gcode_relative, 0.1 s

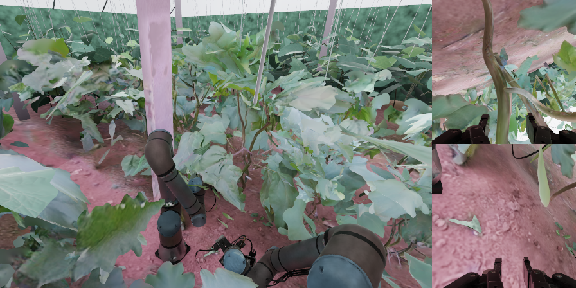R 88 53 153, 60 36 -71, 79 -40 47, 29. L 461 250 304, 94 -31 -16, 35 85 40, 50. Camera -542 -281 1079, 74 50 -45, 56 -83 0

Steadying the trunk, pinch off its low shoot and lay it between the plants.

T1 G91 G1 X0.3 Y0.3 Z0.2
T2 G91 G1 X-7.9 Y11.2 Z-1.4 A0.1 B-1.0 C-0.9 S50.2
